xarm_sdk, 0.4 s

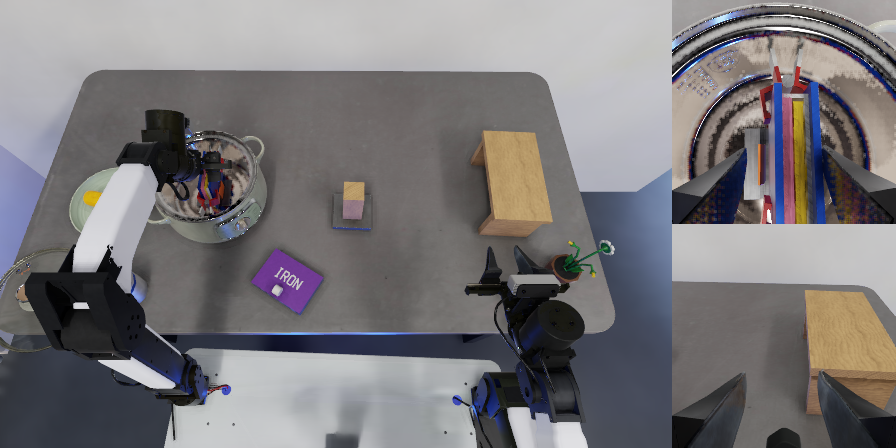R 249 -288 200, 96 3 -26, 4 -100 1, 44. L 435 316 150, 49 2 -87, 5 -100 1, 46. Camera -2 10 855, 41 1 -91, 4 -100 0
right.set_servo_cartesian([248.8, -288.2, 200.5, 178.6, -74.7, 3.5])
right.set_gripper_position(423)
left.set_servo_cartesian([435.2, 316.0, 150.3, 179.7, -29.6, 3.0])
left.set_gripper_position(444)

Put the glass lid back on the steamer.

right.set_servo_cartesian([248.8, -288.3, 200.3, 178.5, -74.6, 3.6])
right.set_gripper_position(427)
left.set_servo_cartesian([424.4, 329.5, 194.4, 179.6, -29.6, 5.7])
left.set_gripper_position(671)
